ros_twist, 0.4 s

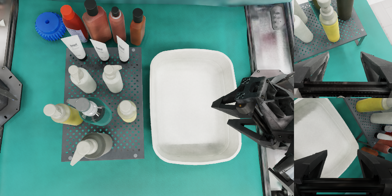R -87 -187 302, 10 54 -84, 52 69 51, 56. L -78 262 278, -26 -69 -68, -94 34 1, 57. Camera -127 -8 691, 18 -5 -98, 0 -100 5

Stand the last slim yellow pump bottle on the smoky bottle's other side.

right_twist: {linear: {x: 0.008, y: -0.067, z: 0.033}, angular: {x: 0.11, y: 0.62, z: -0.30}}
right_gripper: {position: 0.057}
left_twist: {linear: {x: 0.000, y: 0.000, z: 0.000}, angular: {x: 0.00, y: 0.00, z: 0.00}}
left_gripper: {position: 0.057}
